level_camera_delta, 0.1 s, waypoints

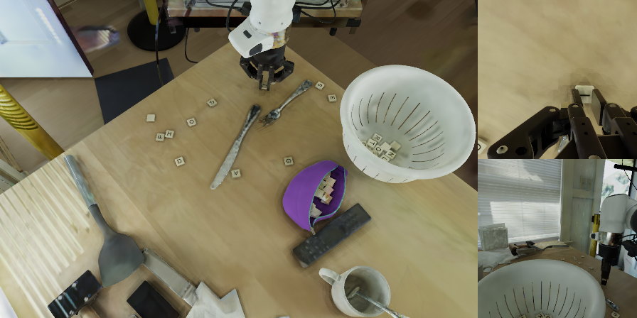R 66 698 559, 0 100 0, 98 0 -20, 17. Camera 721, 0 90 44, 100 0 0

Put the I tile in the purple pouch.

R500480490500500500483
